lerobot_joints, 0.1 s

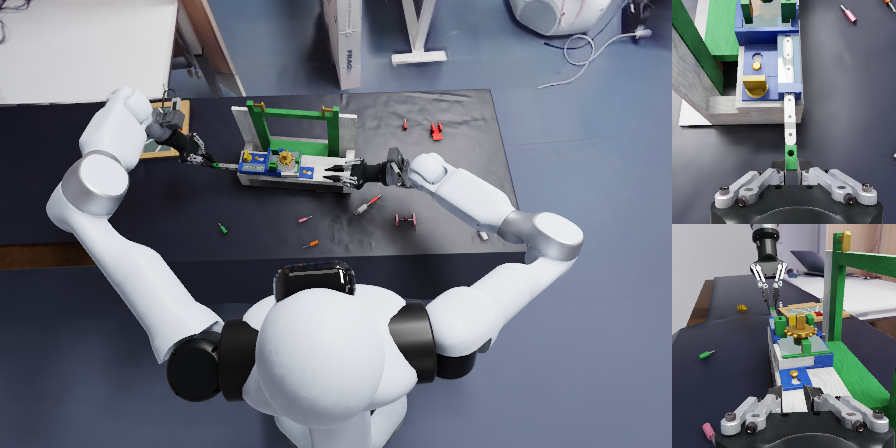R joints -6 36 -50 90 59 2 -38, 509 -31 113, 27 90 -34, 95 -30 -3, 23. L joints 134 57 -54 -49 -69 -25 68, 579 308 99, -8 -41 -91, -98 18 0, 12. Camera -28 -21 1167, 34 -2 -94, -9 -100 -1
{"right_j1.pos": -6.2, "right_j2.pos": 35.6, "right_j3.pos": -50.2, "right_j4.pos": 89.8, "right_j5.pos": 59.2, "right_j6.pos": 1.5, "right_j7.pos": -38.1, "right_grip.pos": 25, "left_j1.pos": 134.0, "left_j2.pos": 56.8, "left_j3.pos": -53.6, "left_j4.pos": -49.3, "left_j5.pos": -68.6, "left_j6.pos": -25.1, "left_j7.pos": 67.5, "left_grip.pos": 13}

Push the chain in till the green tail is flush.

{"right_j1.pos": -6.2, "right_j2.pos": 35.6, "right_j3.pos": -50.2, "right_j4.pos": 89.8, "right_j5.pos": 59.2, "right_j6.pos": 1.5, "right_j7.pos": -38.1, "right_grip.pos": 26, "left_j1.pos": 133.3, "left_j2.pos": 57.0, "left_j3.pos": -53.5, "left_j4.pos": -50.8, "left_j5.pos": -68.3, "left_j6.pos": -24.3, "left_j7.pos": 66.6, "left_grip.pos": 0}
